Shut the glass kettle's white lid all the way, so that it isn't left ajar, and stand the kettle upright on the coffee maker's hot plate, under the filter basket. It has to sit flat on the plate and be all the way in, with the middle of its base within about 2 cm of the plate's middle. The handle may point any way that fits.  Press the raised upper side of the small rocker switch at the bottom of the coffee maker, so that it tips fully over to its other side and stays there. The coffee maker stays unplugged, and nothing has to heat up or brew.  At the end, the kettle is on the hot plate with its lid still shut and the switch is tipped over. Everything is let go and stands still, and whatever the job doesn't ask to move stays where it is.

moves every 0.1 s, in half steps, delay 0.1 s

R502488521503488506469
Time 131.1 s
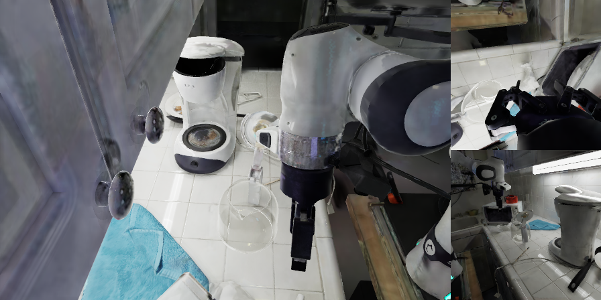C541 R532621322501595470478471407088e647529354

R503478544508474512469
R505464568509462519473
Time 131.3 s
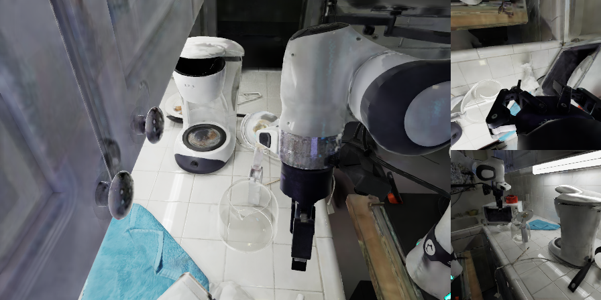C541 R532621323501595470481471406079e648529354

R509452582511456524484
R514444587509452525494
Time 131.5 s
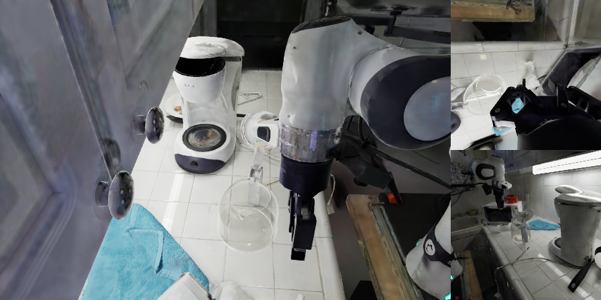C541 R531619328499596472491472404061e649529355

R519444588509452525500
R520444587508450527500
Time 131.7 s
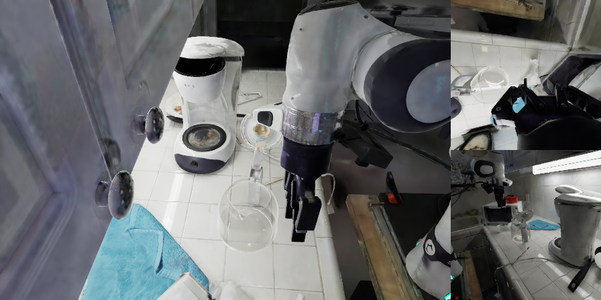C541 R531616334495596474504474403058e652530356

R520448587507450528500
R522450588505450530500
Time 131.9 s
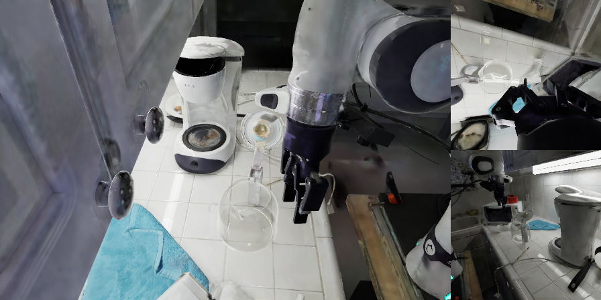C541 R531612340492596475517477404058e656531357

R524452588504450528500
R524454588501450528500
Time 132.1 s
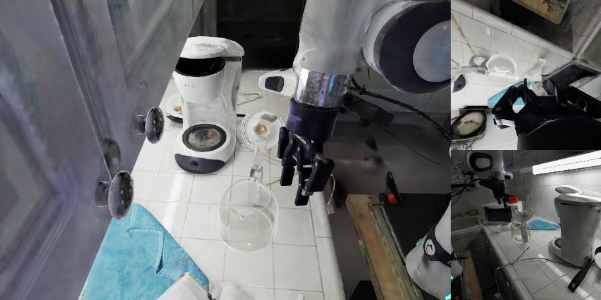C541 R532608347487596475530479407058e659532358

R524454588501448528500
R521466560499462521500
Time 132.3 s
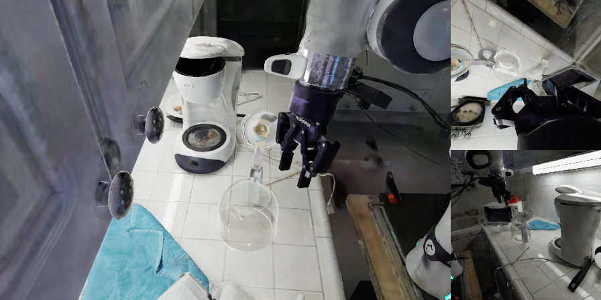C541 R532605354484595473542482411058e663533360

R519468559498462520500
R518466560497460521500
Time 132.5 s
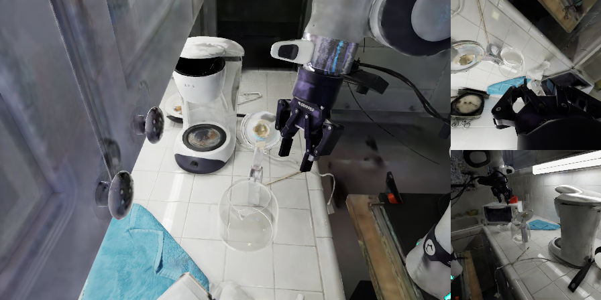C541 R533603360481594471551485415058e665534362

R514472549496466516500
R513466559495466517500
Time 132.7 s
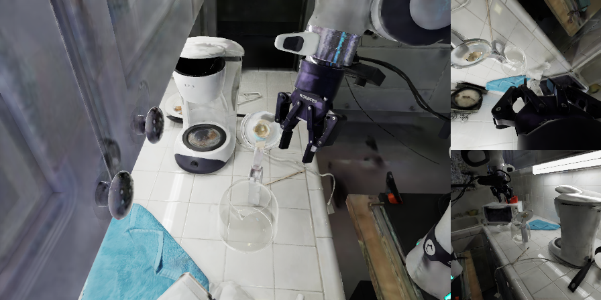C541 R534601364478592469559487420058e667535363

R511460568494462519500
R508462559495466517500
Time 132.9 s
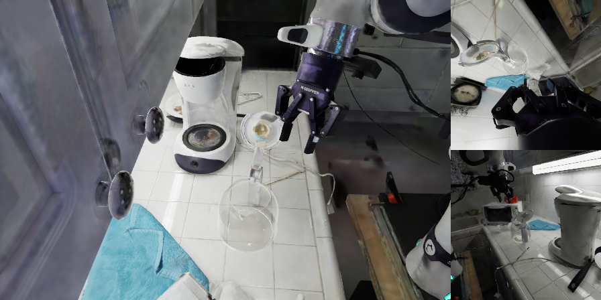C541 R535600368477591466565488425058e668536365

R510464569493464516500
R510464575492464517500
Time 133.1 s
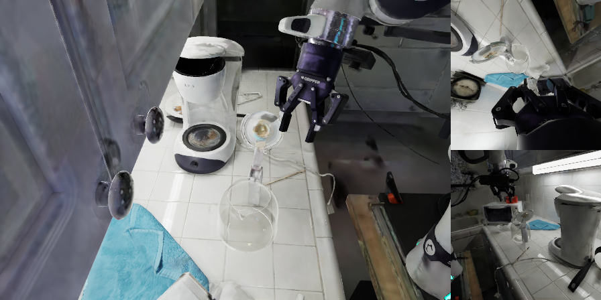C541 R536598374476589462571490431058e668536367

R507466572492464514500
R504470581492466514500
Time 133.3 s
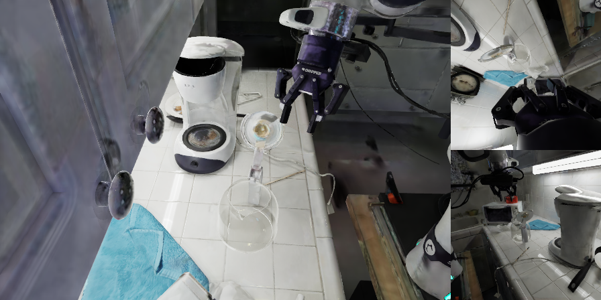C541 R537596379475587458577492437058e668537369

R502474586491466513500
R499476592491466513500
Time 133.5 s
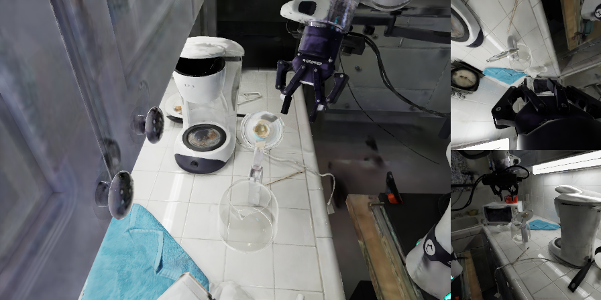C541 R538595385474585454582494443058e667537372

R495480570492472509500
R488484571492474509500
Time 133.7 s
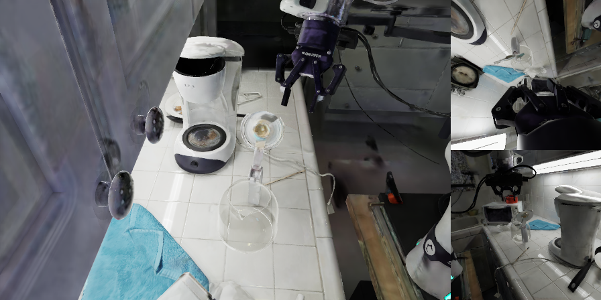C541 R539594392475583451586495449058e665537375

R484488573489474509500
R480494586488470510500
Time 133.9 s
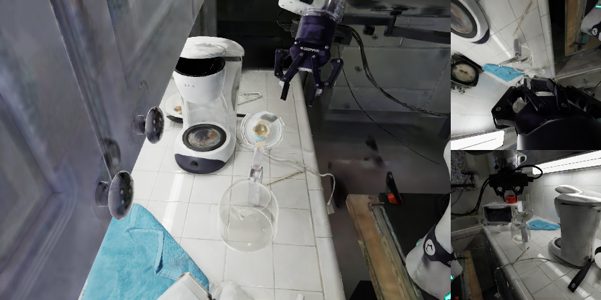C541 R539594396476582448589496454058e662536377

R480494571490476507500
R471504572493480507500
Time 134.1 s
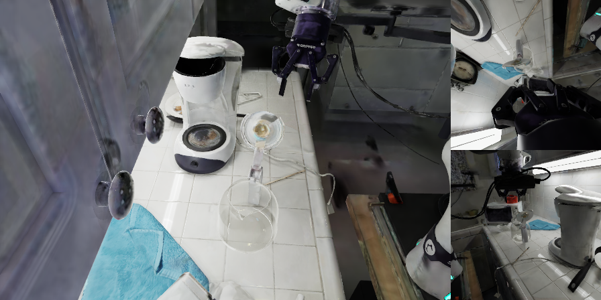C541 R539595402477579443591497459058e658536379

R466512569495480506500
R459522576495480506500
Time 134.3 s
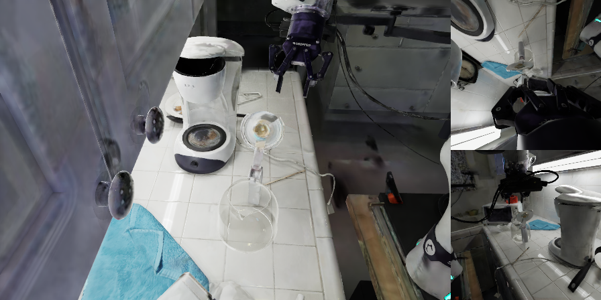C541 R538596407478577441593498463058e652535381

R465516563497484503500
R465530552500486503500
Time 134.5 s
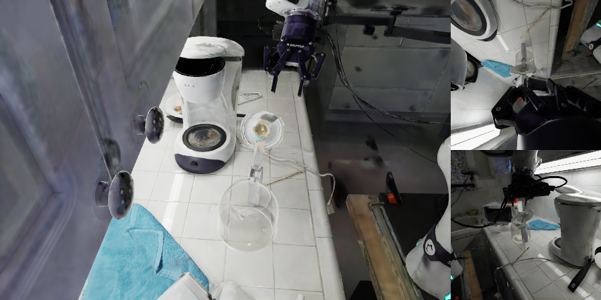C541 R536599412479575437594499467058e645534383

R465536538501488501500
R467542529500488503500
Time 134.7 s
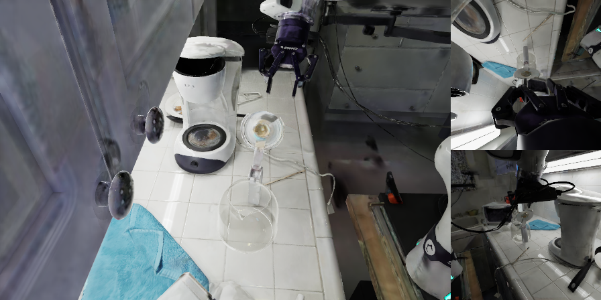C541 R534603416481575436595499469058e638534384

R473538524500490503500
R478520521499494504500
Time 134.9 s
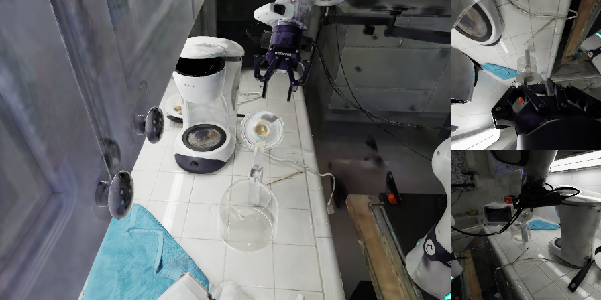C541 R532607417483575436596498472058e634534385

R481518515500496506500
R483516509500496506500
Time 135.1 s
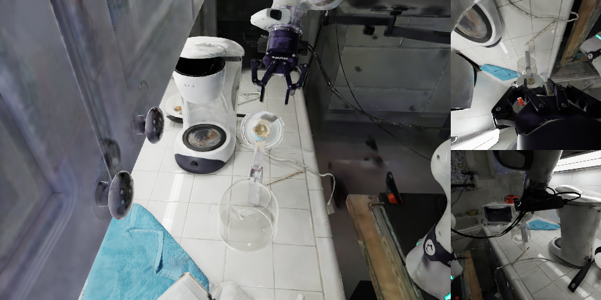C541 R531609418484575436596497473058e633535387

R483520506500498506500
R486522503
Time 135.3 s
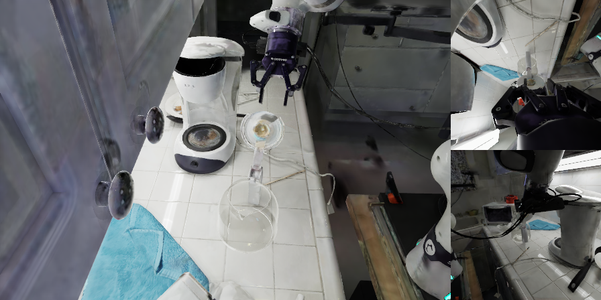C541 R530610418484575435596498473058e633535388

R486524500
R487524499
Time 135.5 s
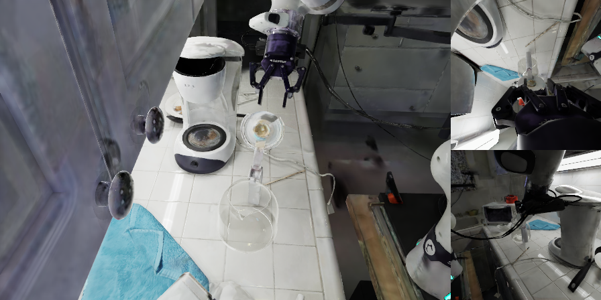C541 R530612418483574435596498473058e633536389

R486524500
R486524500
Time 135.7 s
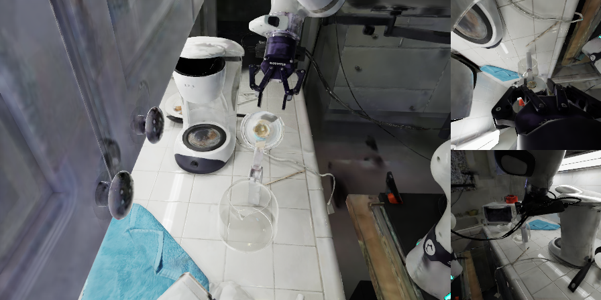C541 R530613418483574435596498473058e633536389

R487518502
R489514503
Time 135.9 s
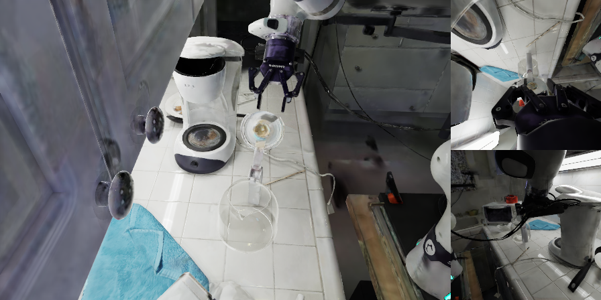C541 R529614417483574435596498473058e633536389

R490508505
R492506506
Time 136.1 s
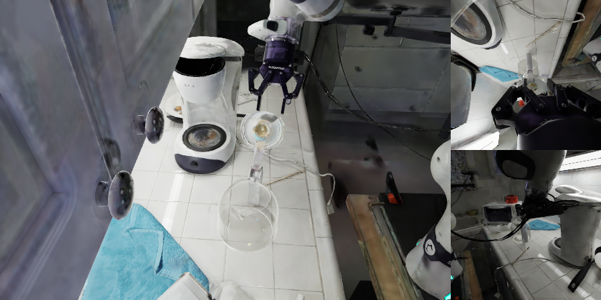C541 R529615417483574435596498473058e633536390

R490506507
R490506507
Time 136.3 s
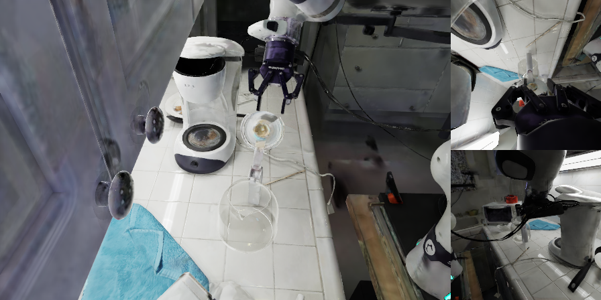C541 R529615417483574435596498473058e633536390

R492504506
R494500503
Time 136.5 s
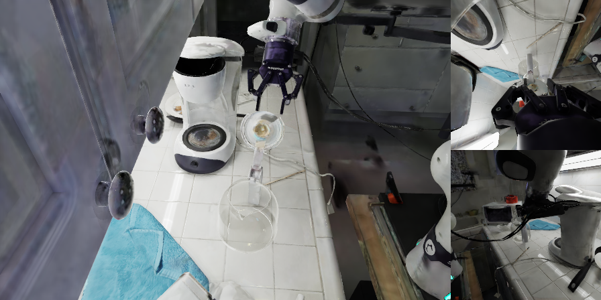C541 R529616417483575436596499473058e633537390

R497498503
R499496501
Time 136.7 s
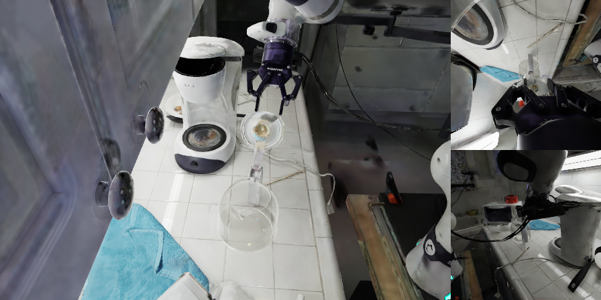C541 R528616417483574435596499474058e633537391

R499496501
R499496501
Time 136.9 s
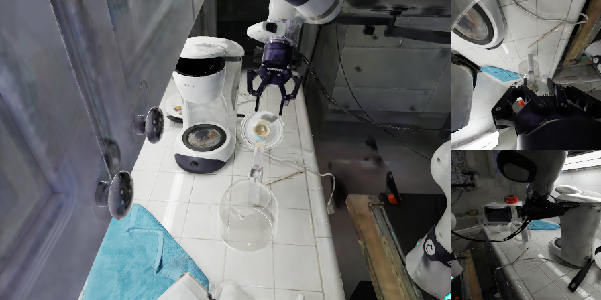C541 R528616418483574435596500474058e633537392

R499496501
R500496503
hold
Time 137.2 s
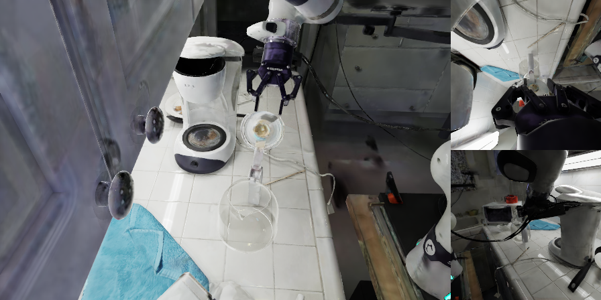C541 R528616418482574435597500474058e633537392

hold
hold
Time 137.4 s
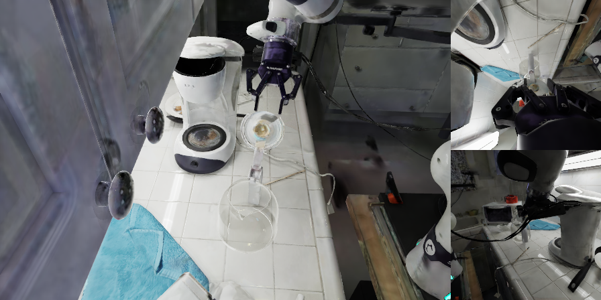C541 R528616418482574435597500474058e633537392

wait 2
R498504479
R493508461
R486512433
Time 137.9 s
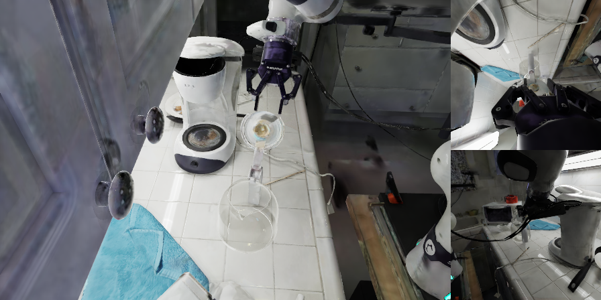C541 R528616418482574435597500474058e633537392

R481518412
R480518407501506499500
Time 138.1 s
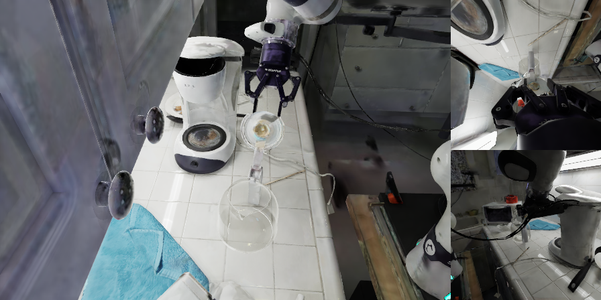C541 R526615413483574435597501476058e633537390

R483518410501508496500
R484518414501510496500
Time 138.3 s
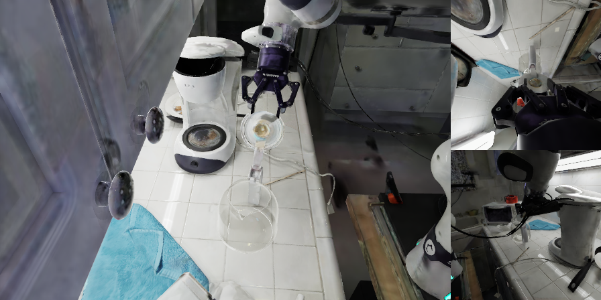C541 R524615406483574435597502477058e634535387

R484516417501510496500
R483514416500508497500
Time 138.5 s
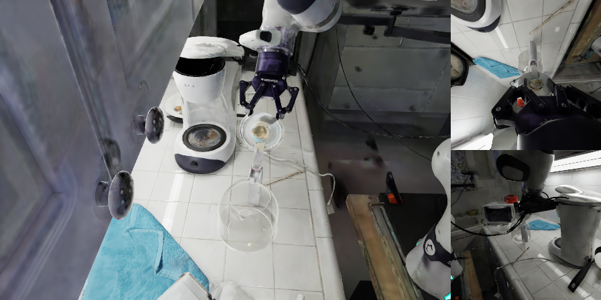C541 R523615400483575436597501476058e634534384

R483512416497508497500
R481510414496508499500
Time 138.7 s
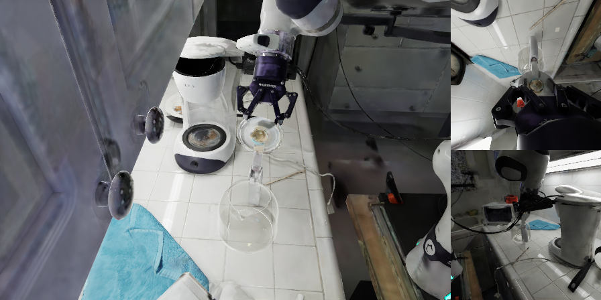C541 R521615395484576437597501476058e635533382

R484508414493508499500
R497520456493508499500
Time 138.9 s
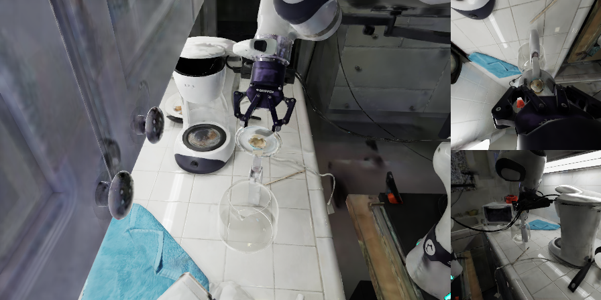C541 R519616389484576437597501476058e635533381

R511534500493508499500
R518550530494508500500
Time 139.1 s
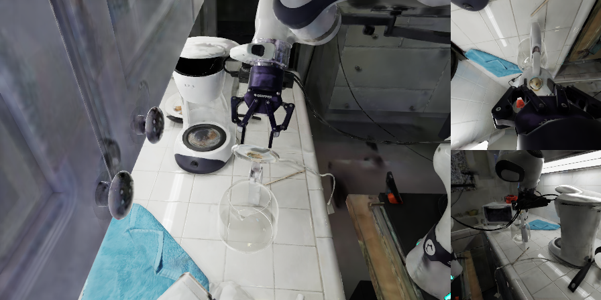C541 R518616385484576437597500476058e635533381

R518558542494508500500
R514560535496506502500
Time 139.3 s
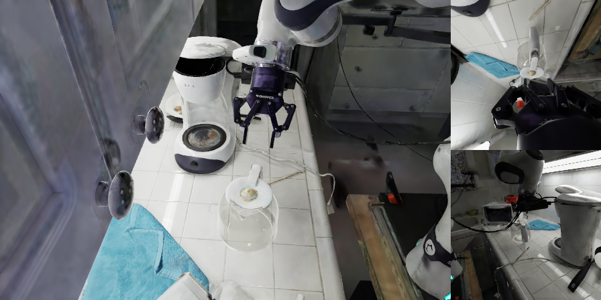C541 R520618389484576437597500475058e635533381

R506552520
R500550508
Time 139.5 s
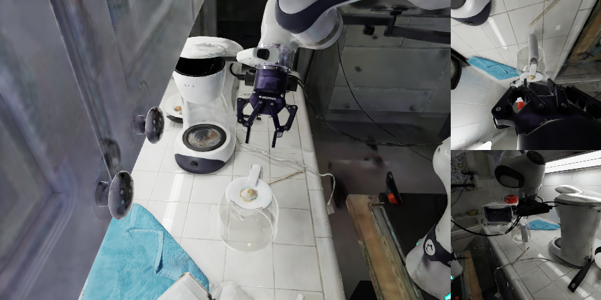C541 R521622392483575436597500474058e634533382

R497546503
R497546500
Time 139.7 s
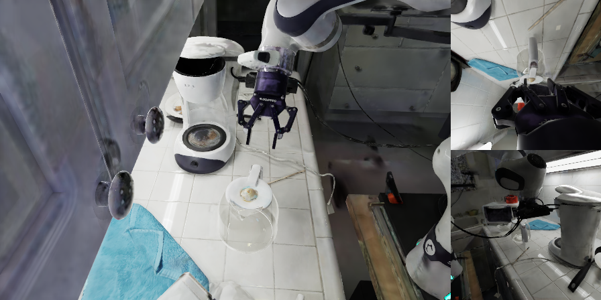C541 R522624393483575436597500474058e633533381

R500544500
R500540500
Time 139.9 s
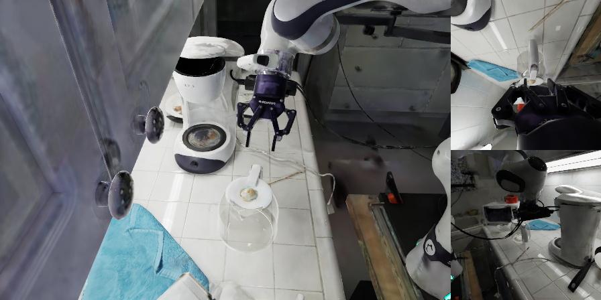C541 R522626394483575436597500474058e631533381

R500538500
R500536500
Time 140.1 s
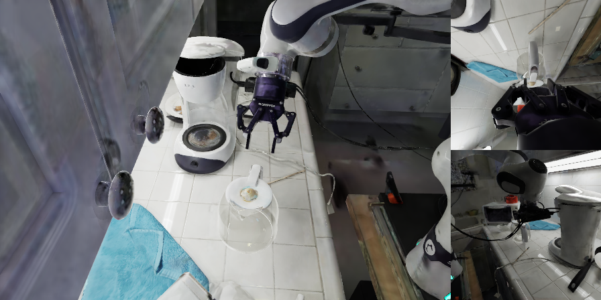C541 R522628394483575436597500474058e630533381

R500534500
R500528497
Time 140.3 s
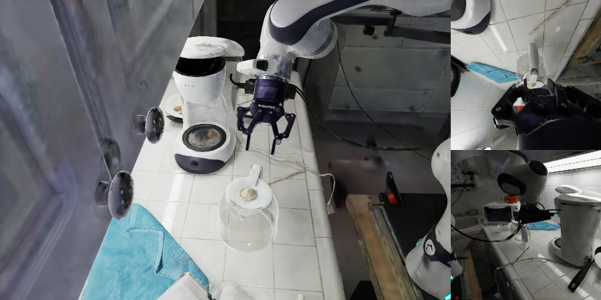C541 R522629395483575436597500474058e629533381

R500522497
R500518494
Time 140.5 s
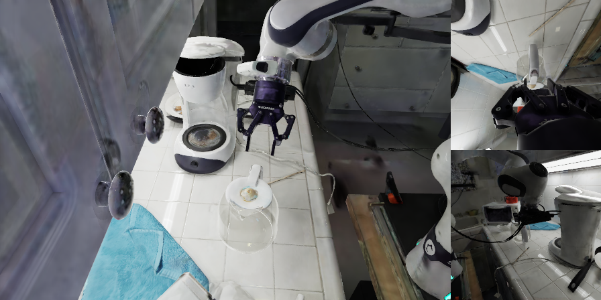C541 R522630395483575436597500475058e629533381

R500518494
R500516494
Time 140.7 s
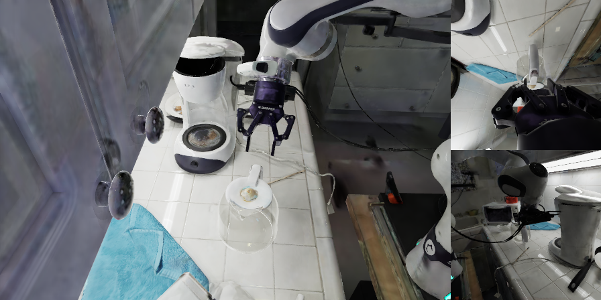C541 R522630395483575436597500475058e629533381

R500516494
R501516496
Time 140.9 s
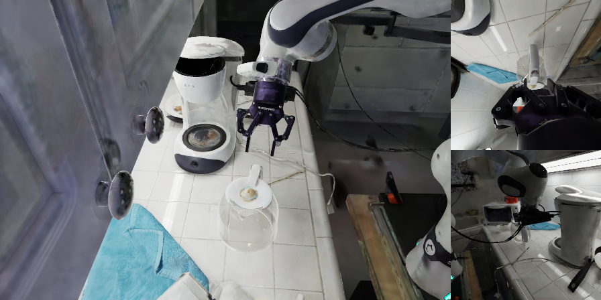C541 R522630394483575436597500474058e629533381

R501512499
R501506501
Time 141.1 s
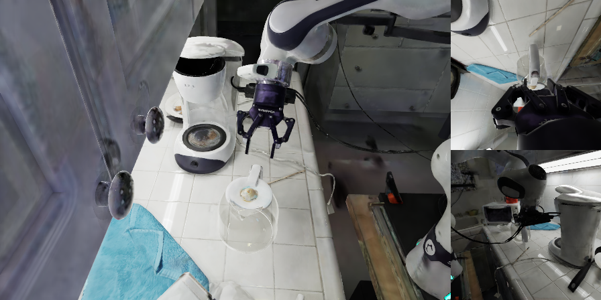C541 R522632394482574436596500473058e628533380

hold
hold
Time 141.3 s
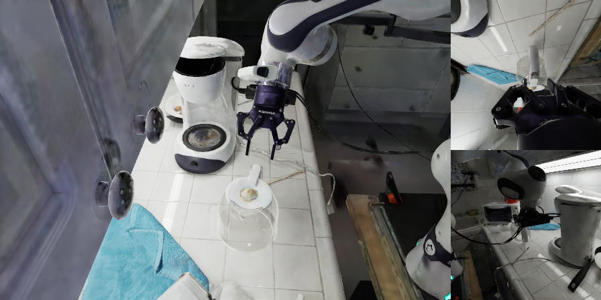C541 R522632394482575436596500473058e628532380

hold
hold
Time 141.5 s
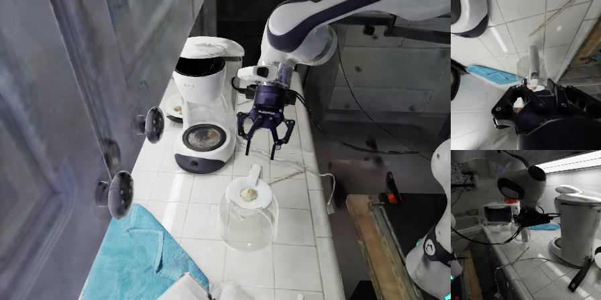C541 R522633394482575436596500473058e628532380

hold
R497508492
R494518483499498501500
R492532471
R490538464
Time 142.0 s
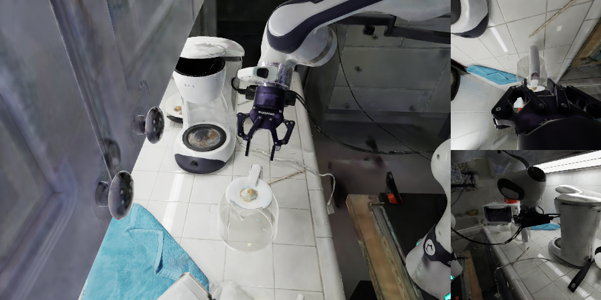C541 R521634394482575436596500473058e627532380

R492534465499496499500
R492528468
